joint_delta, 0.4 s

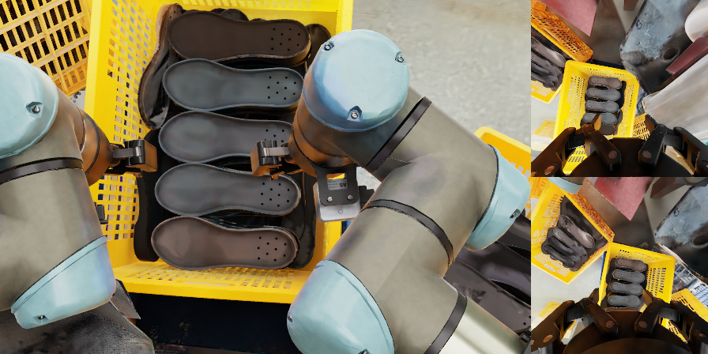R joints -40 -55 -110 -87 69 45, 373 -121 879, 47 2 -89, -4 100 -1, 88. L joints -74 -53 -112 -75 81 14, 378 137 893, 52 0 -86, -1 100 0, 88. Camera -107 -24 1457, 63 -5 -78, -8 -100 0

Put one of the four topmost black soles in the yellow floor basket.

R468464493558501535500 L502501529468500502500
